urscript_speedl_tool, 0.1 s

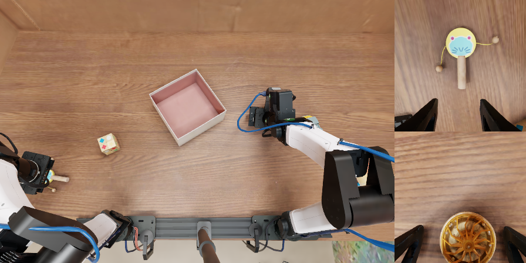R 252 768 321, 0 85 53, 100 0 -1, 82. L -436 687 85, -16 99 2, 18 1 98, 42. Camera 791, 2 95 31, 100 -2 0

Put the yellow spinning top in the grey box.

speedl(in_tool([0.000, -0.004, 0.001, -0.01, -0.06, -0.02]), a=5) # right
rq_move(139) # right
speedl(in_tool([0.000, 0.000, 0.000, 0.00, 0.00, 0.00]), a=5) # left
rq_move(140) # left
